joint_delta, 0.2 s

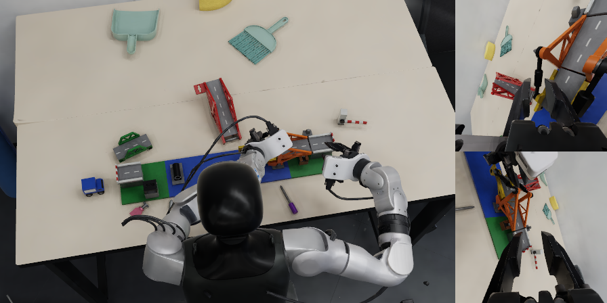R joints 13 -67 -28 -6 15 -22 46, 276 -252 150, 74 51 -45, 61 -23 76, 27. L joints -73 -6 -48 8 -3 83 3, 359 -112 95, 77 -28 -57, -63 -44 -64, 21. Camera -355 48 1332, 48 -5 -87, -10 -100 0

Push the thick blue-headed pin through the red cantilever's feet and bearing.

R500500500500500500500501 L505512504399456584534501
